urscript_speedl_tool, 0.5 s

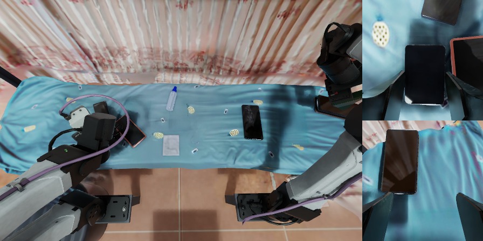R 561 425 293, 83 49 -26, -29 -2 -96, 86. L -284 526 176, -46 66 60, 77 -4 63, 54. Camera 563, 0 91 42, 100 0 0

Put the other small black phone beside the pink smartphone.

speedl(in_tool([0.000, 0.000, 0.000, 0.00, 0.00, 0.00]), a=5) # right
rq_move(0) # right
speedl(in_tool([-0.014, -0.025, 0.016, 0.06, -0.06, 0.06]), a=5) # left
rq_move(161) # left
